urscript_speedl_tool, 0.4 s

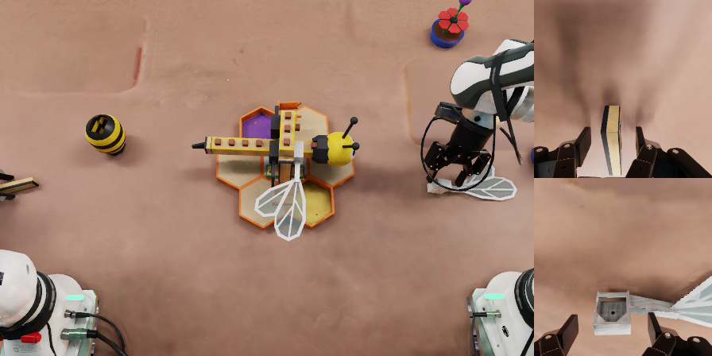R 417 1000 369, -23 82 -53, 97 24 -6, 76. L -669 1023 369, 49 86 13, -25 0 97, 51. Camera 1042, -1 93 36, 100 2 0

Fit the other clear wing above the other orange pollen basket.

speedl(in_tool([0.000, 0.000, 0.000, 0.00, 0.00, 0.00]), a=5) # right
rq_move(32) # right
speedl(in_tool([0.000, -0.001, 0.000, 0.00, 0.00, 0.00]), a=5) # left
rq_move(105) # left
